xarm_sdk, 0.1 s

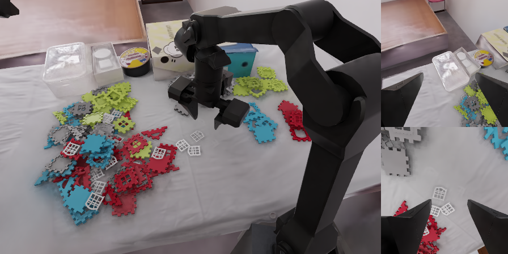R 279 -143 71, 1 -2 -100, -42 -91 2, 57. L 353 345 278, 76 2 -65, 1 -100 -1, 86. Camera -97 -156 501, 63 9 -77, 15 -99 1
right.set_servo_cartesian([278.9, -142.8, 71.4, 179.0, -1.1, -24.8])
right.set_gripper_position(565)
left.set_servo_cartesian([352.9, 345.4, 277.9, -178.7, -49.4, -0.2])
left.set_gripper_position(850)

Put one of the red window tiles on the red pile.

right.set_servo_cartesian([259.1, -80.1, 73.1, 179.8, -0.6, -29.3])
right.set_gripper_position(581)
left.set_servo_cartesian([353.2, 345.2, 278.2, -178.8, -49.4, -0.2])
